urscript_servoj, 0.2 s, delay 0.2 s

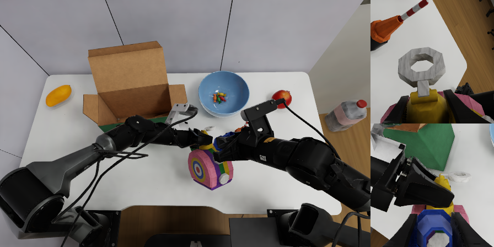R joints 53 60 -59 -6 51 35, 195 -85 322, 45 50 -73, 42 -85 -32, 27. L joints -37 92 -53 -81 39 46, 237 -41 216, 8 -84 -53, -41 -51 75, 28. Camera 1 -3 862, 41 3 -91, 0 -100 -4
servoj([0.9276, 1.0496, -1.0371, -0.1064, 0.8919, 0.6066]) # right
rq_move(186) # right
servoj([-0.6496, 1.6050, -0.9181, -1.4141, 0.6785, 0.8096]) # left
rq_move(184) # left

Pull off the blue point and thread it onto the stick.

servoj([0.9197, 1.0574, -1.0766, -0.1010, 0.9350, 0.5818]) # right
rq_move(255) # right
servoj([-0.6511, 1.6057, -0.9093, -1.4033, 0.6740, 0.8126]) # left
rq_move(255) # left
